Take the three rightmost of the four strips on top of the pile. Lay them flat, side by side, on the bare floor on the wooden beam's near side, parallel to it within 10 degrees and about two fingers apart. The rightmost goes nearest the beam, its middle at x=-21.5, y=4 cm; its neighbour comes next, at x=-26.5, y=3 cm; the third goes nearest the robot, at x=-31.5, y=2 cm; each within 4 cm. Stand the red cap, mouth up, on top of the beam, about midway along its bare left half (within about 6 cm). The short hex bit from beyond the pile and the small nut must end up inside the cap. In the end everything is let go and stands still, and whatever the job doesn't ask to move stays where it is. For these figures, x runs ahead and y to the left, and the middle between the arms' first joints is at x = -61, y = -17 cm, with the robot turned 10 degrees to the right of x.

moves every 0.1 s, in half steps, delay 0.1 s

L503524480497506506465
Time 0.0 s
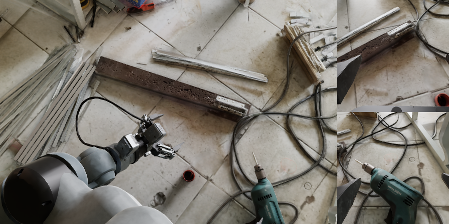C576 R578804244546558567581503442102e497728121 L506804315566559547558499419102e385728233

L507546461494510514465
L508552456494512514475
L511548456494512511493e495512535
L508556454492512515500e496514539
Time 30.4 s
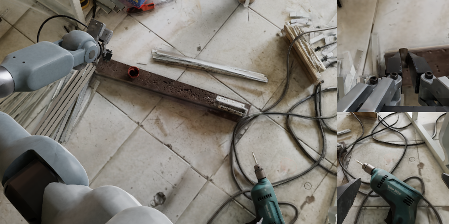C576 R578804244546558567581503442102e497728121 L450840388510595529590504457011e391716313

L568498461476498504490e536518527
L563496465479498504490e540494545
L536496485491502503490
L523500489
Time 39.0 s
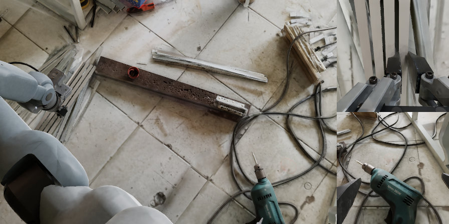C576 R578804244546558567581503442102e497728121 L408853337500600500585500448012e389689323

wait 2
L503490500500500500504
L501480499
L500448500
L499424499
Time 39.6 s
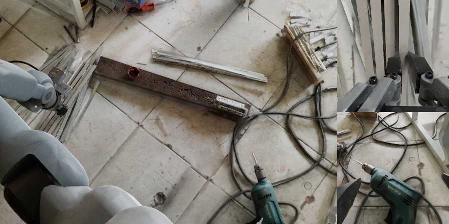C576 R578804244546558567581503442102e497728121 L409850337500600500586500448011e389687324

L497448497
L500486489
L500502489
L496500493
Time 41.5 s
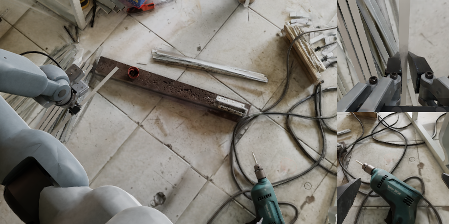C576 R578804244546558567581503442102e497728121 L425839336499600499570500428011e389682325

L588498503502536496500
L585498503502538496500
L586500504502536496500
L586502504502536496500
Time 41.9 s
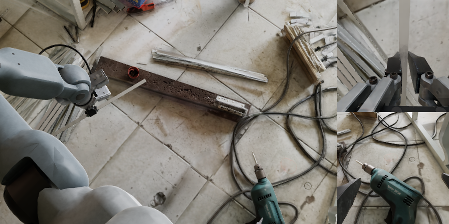C576 R578804244546558567581503442102e497728121 L440840336499600500548500412011e391690325

L586502501500538497500
L585502503500536497500
L555500506502520496500
L549504506500518497500
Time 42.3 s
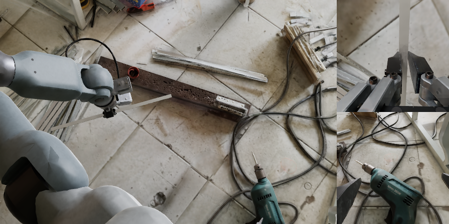C576 R578804244546558567581503442102e497728121 L455840336501600500526499404011e395698326

L559508502500528500500
L565506505501524499500
L559506507501524499500
L565510508501528499500
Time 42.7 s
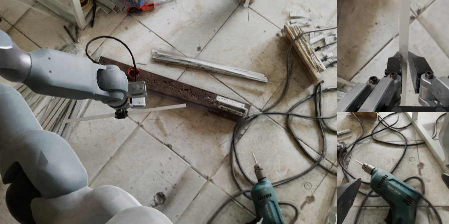C576 R578804244546558567581503442102e497728121 L465842335501600499509499400011e402701331

L559508505501524499500
L559508507503524500500
L565514508503530500500
L561510506501524499500
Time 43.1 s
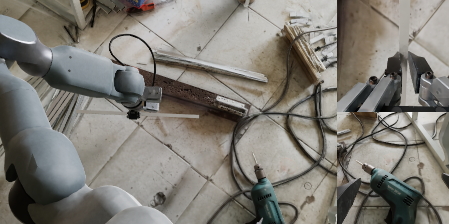C576 R578804244546558567581503442102e497728121 L478845335502600499489499401011e413704336

L555514509501524499500
L561520509501530499500
L555514503501522499500e563506520
L541522508503510500500e559506516
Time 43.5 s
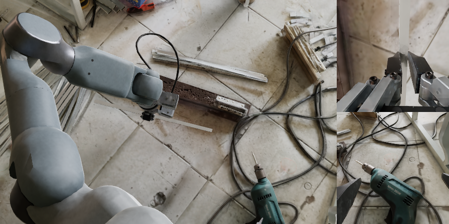C576 R578804244546558567581503442102e497728121 L489848334503600498472499404011e424708339

L534532509503506500500
L535532508
L527526508501502501500
L520522503e541506505
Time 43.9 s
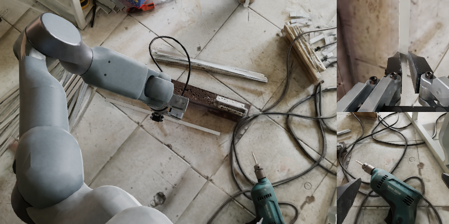C576 R578804244546558567581503442102e497728121 L495854335502600499469500405012e433710341

L517514503e537498507
L512510510
L512510510
L513512505
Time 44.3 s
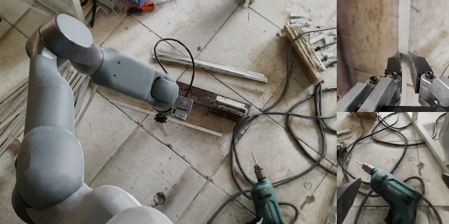C576 R578804244546558567581503442102e497728121 L498857335502600499469500405012e439711341

L510514502
L508510500e528494506
L508508500e529488508
L508504509
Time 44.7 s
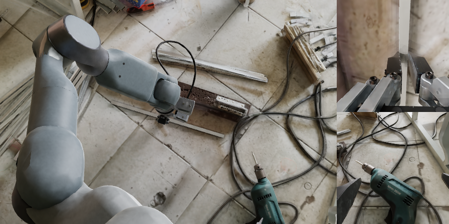C576 R578804244546558567581503442102e497728121 L499859334502600499469499405012e442712341

L505502509501502499514
L505500506501502499509
L504498504500502500506
hold
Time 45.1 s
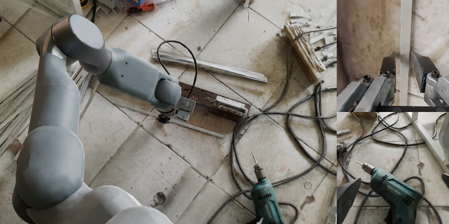C576 R578804244546558567581503442102e497728121 L499860335502600499468499405021e444711342

L504498504
L504498504
L503498503
hold
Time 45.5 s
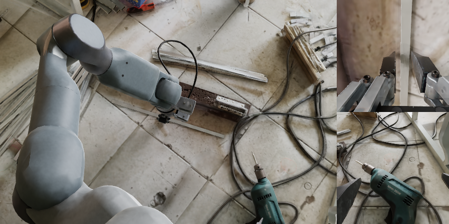C576 R578804244546558567581503442102e497728121 L499859335502600499468500405021e443711342

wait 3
L486468500500492500500
L473434501500486500500
L455448501501476499500
L445476497500470497500
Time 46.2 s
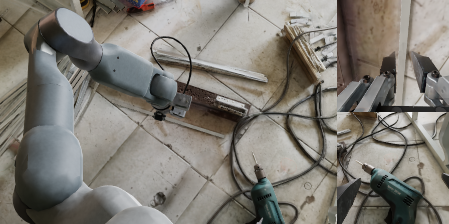C576 R578804244546558567581503442102e497728121 L494851337502600501478501402021e436706343

L444496490497478500500e466480499
L442496494499476501500e470476501
L438492501499472501500
L441494501499478501500
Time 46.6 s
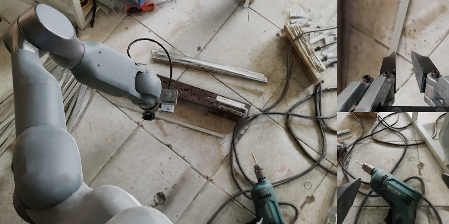C576 R578804244546558567581503442102e497728121 L482850337502600500497500400021e426702342

L442496497500476500500
L441494495499470499500
L442496497499476501500e469480493
L442496497499476501500e473478495
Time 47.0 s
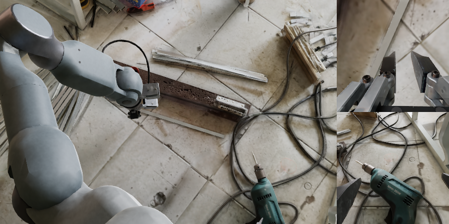C576 R578804244546558567581503442102e497728121 L470849337501600500516500401021e417698340

L438492498500472500500
L439494502501476501500
L441496495499476501500
L436494497499470501500
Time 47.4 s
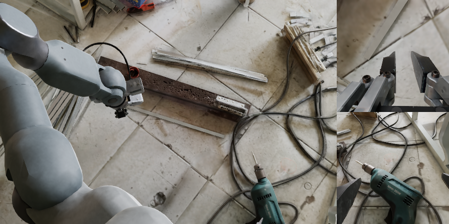C576 R578804244546558567581503442102e497728121 L459848337502600500533499406021e410694338

L441496501500476503500
L445496497499476501500
L438494498500470500500
L438496501501476501500
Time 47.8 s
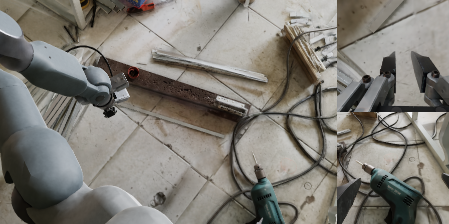C576 R578804244546558567581503442102e497728121 L449847338501600500549499413021e405691335

L439496497499476501500
L434494497499470501500
L438496501500476503500
L439496500500476503500
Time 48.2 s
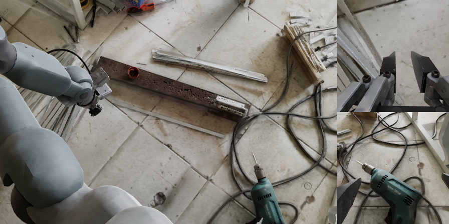C576 R578804244546558567581503442102e497728121 L437846338501600500565500424021e399687332

L434494499500470500500
L435496501499476501500
L434498499500476503500
L435500501501470501500
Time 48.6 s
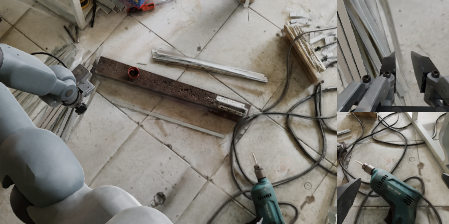C576 R578804244546558567581503442102e497728121 L425845338501600500579499439021e394683329

L435500498500476503500
L445502500499488501500
L455504501
L452506501
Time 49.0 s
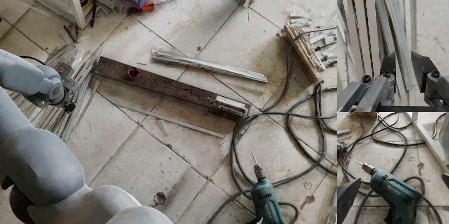C576 R578804244546558567581503442102e497728121 L415845338501600500585499448021e393682328

L460504499
L469504499
L475502499
L477502499
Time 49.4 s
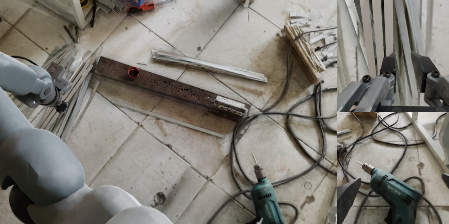C576 R578804244546558567581503442102e497728121 L409846339501600500585499448021e392682328

L479502498
L477502499
L477502499
L483500499
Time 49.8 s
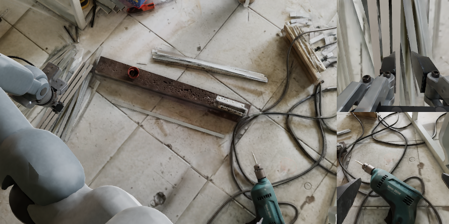C576 R578804244546558567581503442102e497728121 L406846339501600500585499448021e392682327

L487500498
L493500498
L493500498
L494500497
L496500498
L496500498
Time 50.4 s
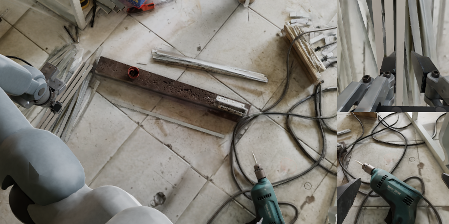C576 R578804244546558567581503442102e497728121 L405846339500600500585499448021e392682327

hold
hold
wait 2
L499512501
L499526501
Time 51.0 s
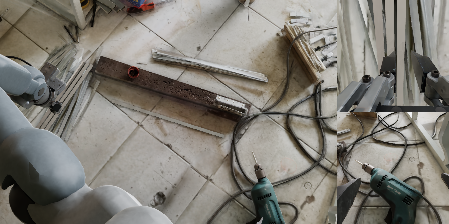C576 R578804244546558567581503442102e497728121 L404847339500600500585500448021e393683328

L501528499
L501524499
L500516500
L501512499
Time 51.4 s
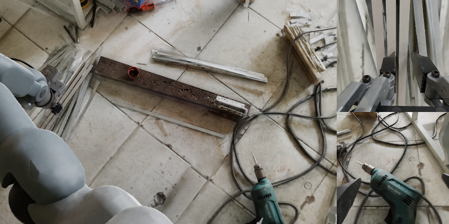C576 R578804244546558567581503442102e497728121 L405852339500600500585500448021e395686330

L501508499
L501506499
L501504499500500500493
L501502499500500500493
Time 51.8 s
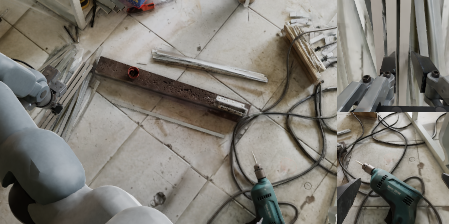C576 R578804244546558567581503442102e497728121 L404853339500600500585500448018e396687330

L503504497500500500495
L506504497
L506504497499500501494
L506504497499500501494
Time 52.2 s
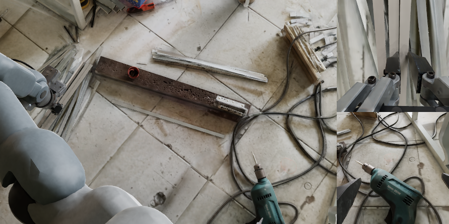C576 R578804244546558567581503442102e497728121 L404853339500600500586500448013e396687330

L506504497
L506502497
L506502497
L506492497499500499504
L506482497
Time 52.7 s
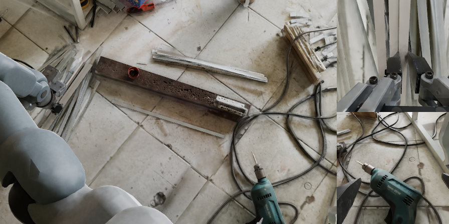C576 R578804244546558567581503442102e497728121 L404853339499600500586500448011e395685329

L506450500
L508426503
L513450505
L518484502
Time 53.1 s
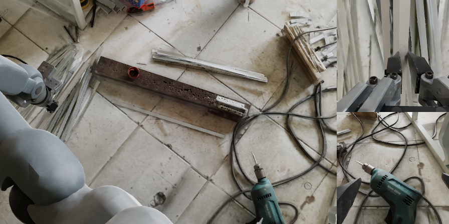C576 R578804244546558567581503442102e497728121 L403842338499600499586501449011e390679326

L516498502
L507498504
L507500504
L507500504
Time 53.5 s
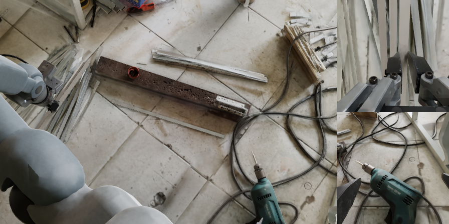C576 R578804244546558567581503442102e497728121 L404842338499600499586500449011e390678325

L506500503
hold
hold
hold
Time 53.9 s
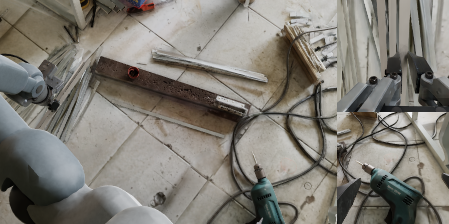C576 R578804244546558567581503442102e497728121 L405842339500600499586500448011e389678325

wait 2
L528490495500506500500
L557482490500512500500
L565482491500510497500
L564490489500520497500
L565494488501532499500
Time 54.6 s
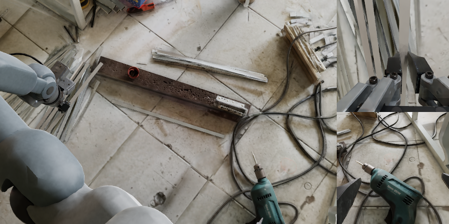C576 R578804244546558567581503442102e497728121 L414840337499600500581500441011e390678325

L577498485500536497500
L578498484499538499500
L574500488499538499500
L577500488500536497500
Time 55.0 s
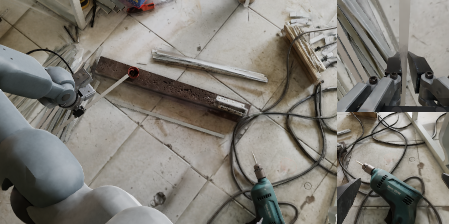C576 R578804244546558567581503442102e497728121 L430839335500600500559500419011e393681328

L573502487500536497500
L573502484499538499500
L574504485499536499500
L575504487500536497500
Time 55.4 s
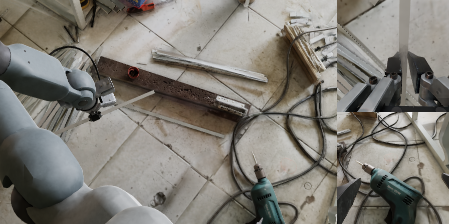C576 R578804244546558567581503442102e497728121 L445840332501600500535500406012e398686331

L544504491500522500500
L543506490500518500500
L554508490500526500500e525528512
L554506490499524499500e524526511
